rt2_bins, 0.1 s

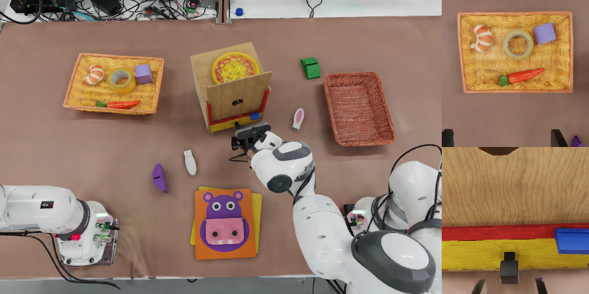R 323 -62 83, 74 22 -63, 28 -96 0, 44. L 513 497 522, 2 1 -100, -11 -99 -1, 84. Camera -98 23 1034, 35 0 -94, -1 -100 -1

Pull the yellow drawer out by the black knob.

0 128 128 128 128 128 128 120 128 128 128 128 128 128 1
